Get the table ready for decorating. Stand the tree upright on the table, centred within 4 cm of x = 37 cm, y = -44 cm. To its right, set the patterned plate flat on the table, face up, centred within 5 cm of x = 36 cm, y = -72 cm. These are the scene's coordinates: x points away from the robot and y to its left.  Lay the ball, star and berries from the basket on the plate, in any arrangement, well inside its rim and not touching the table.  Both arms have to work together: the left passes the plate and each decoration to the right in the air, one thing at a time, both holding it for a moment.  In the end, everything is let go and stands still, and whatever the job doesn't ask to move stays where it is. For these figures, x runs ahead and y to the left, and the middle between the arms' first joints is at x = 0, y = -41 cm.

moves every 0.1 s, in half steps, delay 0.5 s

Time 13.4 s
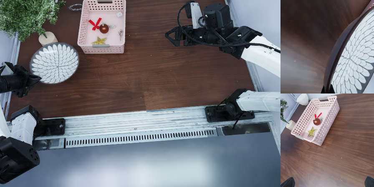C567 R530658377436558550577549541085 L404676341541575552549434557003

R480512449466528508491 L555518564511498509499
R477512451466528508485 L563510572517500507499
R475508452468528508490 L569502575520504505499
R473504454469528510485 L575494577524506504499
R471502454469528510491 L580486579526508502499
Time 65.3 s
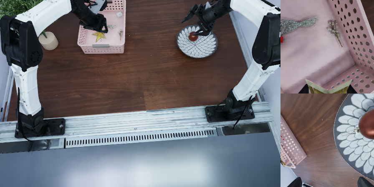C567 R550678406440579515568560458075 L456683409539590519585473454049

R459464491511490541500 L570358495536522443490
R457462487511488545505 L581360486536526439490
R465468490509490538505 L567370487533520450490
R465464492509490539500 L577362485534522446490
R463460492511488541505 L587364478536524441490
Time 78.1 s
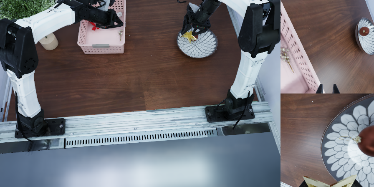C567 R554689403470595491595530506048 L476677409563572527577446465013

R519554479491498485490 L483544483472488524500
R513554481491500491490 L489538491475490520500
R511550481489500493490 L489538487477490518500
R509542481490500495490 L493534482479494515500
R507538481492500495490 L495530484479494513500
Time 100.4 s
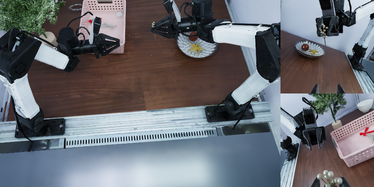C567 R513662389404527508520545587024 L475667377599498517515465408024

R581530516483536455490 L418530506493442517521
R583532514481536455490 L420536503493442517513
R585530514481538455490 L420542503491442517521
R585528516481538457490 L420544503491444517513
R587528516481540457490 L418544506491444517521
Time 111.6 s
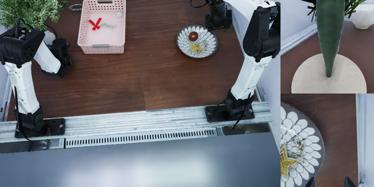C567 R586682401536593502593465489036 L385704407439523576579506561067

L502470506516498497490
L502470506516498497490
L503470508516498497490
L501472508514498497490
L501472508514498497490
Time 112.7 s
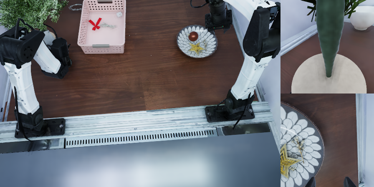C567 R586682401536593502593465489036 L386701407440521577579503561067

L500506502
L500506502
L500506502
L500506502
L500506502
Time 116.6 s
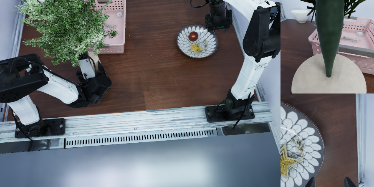C567 R586682401536593502593465489036 L447693370483520597598494519067

L564514500501502518490
L564514502501500518490
L565516506501500520490
L567516505502500522490
L563518512500498522490
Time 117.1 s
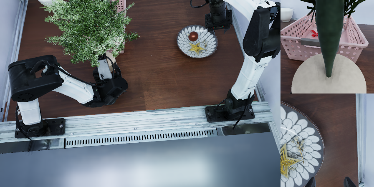C567 R586682401536593502593465489036 L465693370490520598599493511067

L563520516500496522490
L558520526500494522490
L552524533500492522490
L541526543498490524490
L530528556498488524490
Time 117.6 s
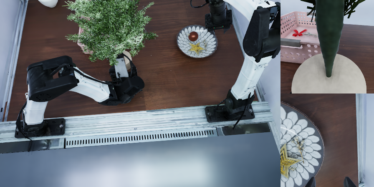C567 R586682401536593502593465489036 L483693373494519598599492507067

L513528567498486522490
L501530572498486522490
L491534569497488520490
L488534563495492520490
L487530541495496518490
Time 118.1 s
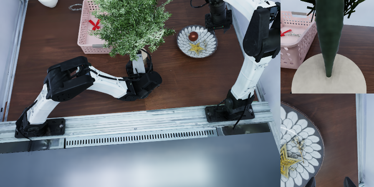C567 R586682401536593502593465489036 L499694379493518598599492508067

L490528535495498512490
L494526530497498508490
L498522524
L494528522
L491530519
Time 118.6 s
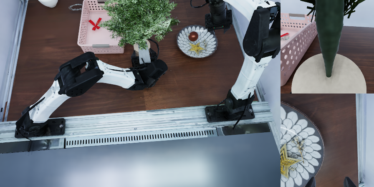C567 R586682401536593502593465489036 L500697393485518597599498515067

L493528517
L495528512
L497528510
L497524508
L496524506
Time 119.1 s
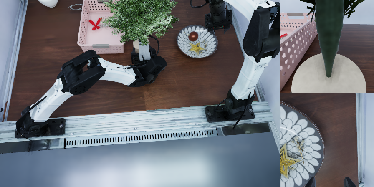C567 R586682401536593502593465489036 L499700397484518597599500516067

L496524506
L496522506
L494520506
L494516504
L492516505
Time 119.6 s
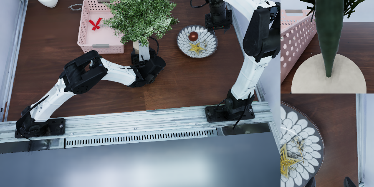C567 R586682401536593502593465489036 L499703398485518597599501516067

L492516505
L494516504
L494516504
L494516502
L494516500
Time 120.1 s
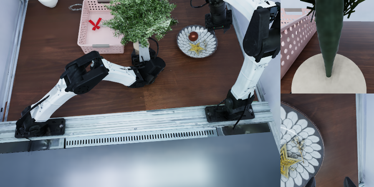C567 R586682401536593502593465489036 L499704398485518597599500516067

L494516498498500506490
L494514498498500506490
L494514498496500506490
L494514498496500506490
L494514498496500504490
L494514498496500504490
L494514498496500504490
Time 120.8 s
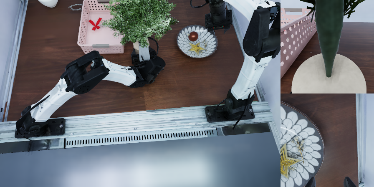C567 R586682401536593502593465489036 L499704399484517597599499516067

L494514498496500506490
L494514498496500506490
L494512498496500506490
L496510498496500506490
L498508498496500504529
L500504498496500504529
L502502494498500504523
L509496489
L512494473
L515494459
L518492437
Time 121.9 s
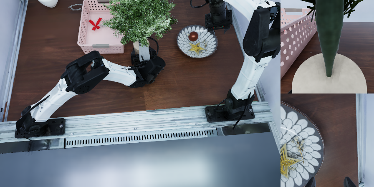C567 R586682401536593502593465489036 L499705399483518597599500517093

L520488418498504502500
L525486398496512502500
L527484390494520502500
L520484410494518502500
L517480425494522500500
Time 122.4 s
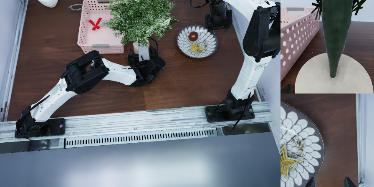C567 R586682401536593502593465489036 L498704398481517597598499519094

L516478437492524501500
L516476437492526501500
L522474442492526503500
L527474454494522500500
L529474458496522498500
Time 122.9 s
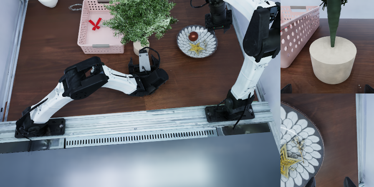C567 R586682401536593502593465489036 L500705384487518597599500514094

L527472460496520496500
L525472458496520496500
L527470456496522496500
L527468458496522496500
L527468462498520496500
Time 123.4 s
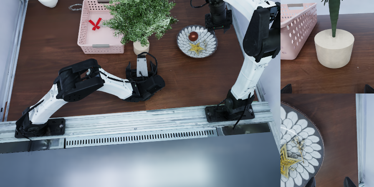C567 R586682401536593502593465489036 L498705378493522597600503507094

L528468468498518494500
L528466470498516494500
L528466472500514494500
L528466474500514494500
L526466474500512494500
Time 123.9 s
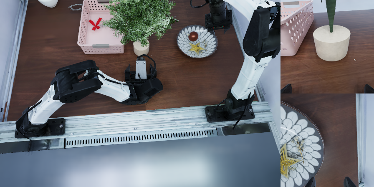C567 R586682401536593502593465489036 L498705374498524597600504501094

L524466476500512494500
L524466476500512494500
L524466476500512494500
L525466478502510494500
L519466491503504492500
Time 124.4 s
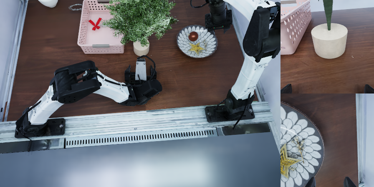C567 R586682401536593502593465489036 L498705373500525597600504499094

L510470501503500490500
L503478510503496490500
L499486512503496492500
L499492510504496494500
L499494510502496494500
L498496506
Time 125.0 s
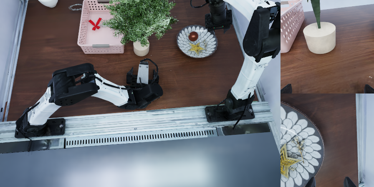C567 R586682401536593502593465489036 L502703368507527596600505492094

L498498504
hold
hold
hold
hold
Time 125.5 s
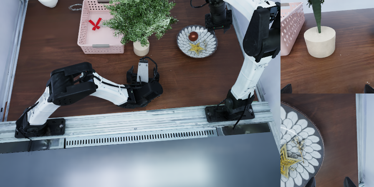C567 R586682401536593502593465489036 L502702369507526596600502493094

hold
hold
hold
hold
hold
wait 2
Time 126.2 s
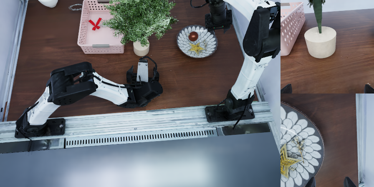C567 R586682401536593502593465489036 L502701370507526596600501493094

hold
hold
hold
hold
hold
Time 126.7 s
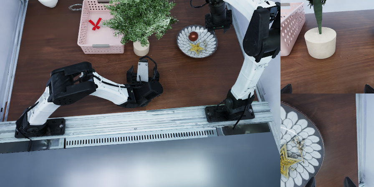C567 R586682401536593502593465489036 L502701370506526596600501493094

done
